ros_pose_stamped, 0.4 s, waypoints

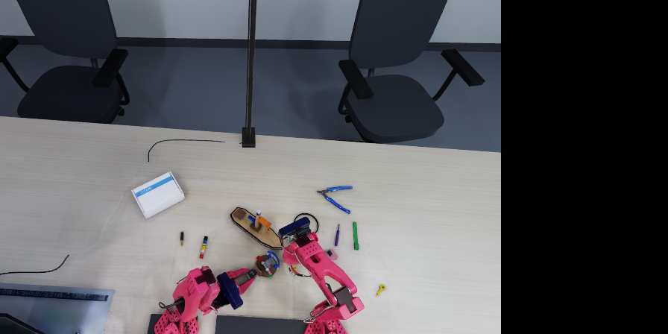R 150 -112 56, 0 -1 -100, -8 100 -1, 3. L 123 15 18, 51 -74 -43, -83 -56 0, 19. Camera -105 24 878, 57 0 -82, 4 -100 3
right_pose: {position: {x: 0.1503, y: -0.1116, z: 0.0561}, orientation: {x: -0.038, y: 0.999, z: -0.006, w: 0.002}}
right_gripper: {position: 0.0030}
left_pose: {position: {x: 0.1226, y: 0.0153, z: 0.0181}, orientation: {x: 0.747, y: -0.395, z: 0.473, w: 0.248}}
left_gripper: {position: 0.0193}

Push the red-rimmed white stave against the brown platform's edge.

right_pose: {position: {x: 0.1504, y: -0.1052, z: 0.0399}, orientation: {x: -0.057, y: 0.998, z: -0.002, w: 0.009}}
right_gripper: {position: 0.0000}
left_pose: {position: {x: 0.1197, y: 0.0150, z: 0.0167}, orientation: {x: 0.748, y: -0.394, z: 0.473, w: 0.248}}
left_gripper: {position: 0.0000}
